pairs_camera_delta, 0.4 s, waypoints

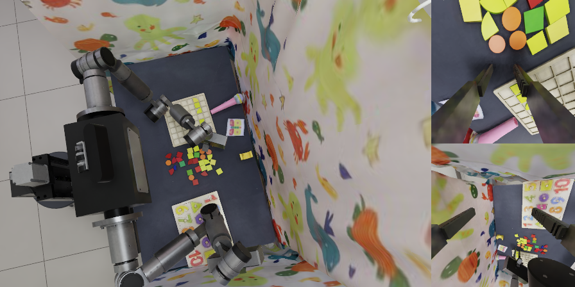R 100 370 1071, 28 12 95, -94 25 24, 92. L -32 1 1434, 0 19 98, -96 -27 6, 32. Camera 1439, 0 -18 -98

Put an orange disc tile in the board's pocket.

L: position x=+5 y=+19 z=-4 rotation rx=+0.9 ry=+1.9 rz=+11.0 grip=-2
